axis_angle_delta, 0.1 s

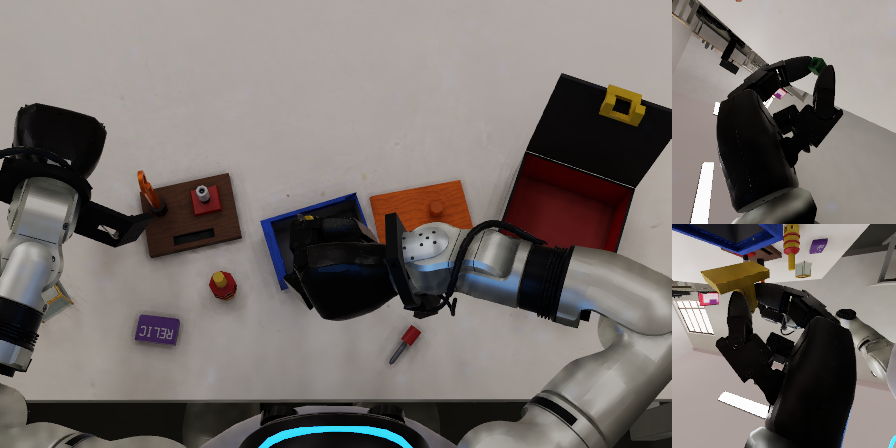R 263 6 105, 79 35 -51, -54 79 -30, 11, tips 6 76 128, 5 95 124, -40 44 61. L 352 286 88, 11 37 -92, -95 31 2, 12, tips -1 -77 129, -1 -93 130, -41 -42 56. Camera 0 -15 874, 34 0 -94, -2 -100 -1

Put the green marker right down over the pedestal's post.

right position: 0.0 0.0 0.0; rotation: 0.65 0.56 -0.51 0.1; gripper: 0.0; thumb: 0.0 -0.1 0.0; index: 0.0 0.1 0.0
left position: -0.5 -2.5 4.5; rotation: -0.99 0.16 -0.03 11.6; gripper: 0.0; index: 0.0 0.0 0.0
